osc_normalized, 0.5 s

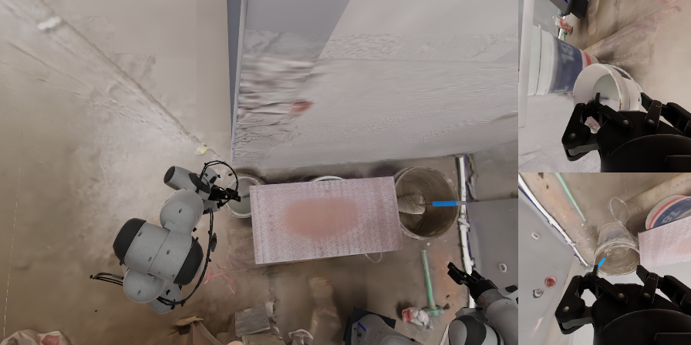R 346 -532 502, 48 1 -88, 0 100 1, 88. L 338 295 166, 0 -73 -68, -38 63 -68, 89. Camera 213 334 1624, 19 -7 -98, 31 -94 13

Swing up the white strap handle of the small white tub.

[0.000, 0.000, 0.000, 0.000, 0.000, 0.000, -0.99, -0.016, 0.037, 0.234, 0.012, 0.001, 0.007, -1.00]
